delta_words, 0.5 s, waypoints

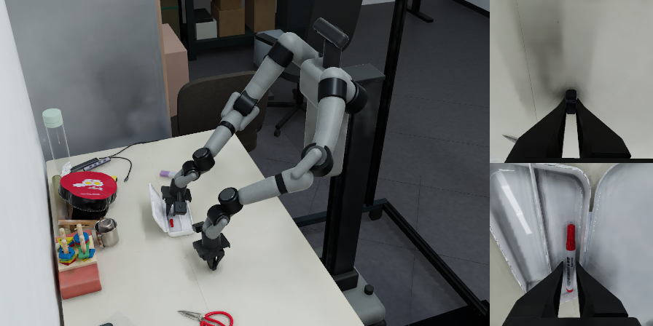R -263 1237 1496, -29 96 -6, -93 -29 -21, 21. L -103 1239 1241, 1 100 -1, 89 0 46, 14. Camera 1254, 0 56 83, 100 0 0

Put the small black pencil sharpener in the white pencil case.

R right 9 up 32 away 4 tipnear 1 ccw 1 close 1 L left 7 up 32 away 11 cw 1 close 6
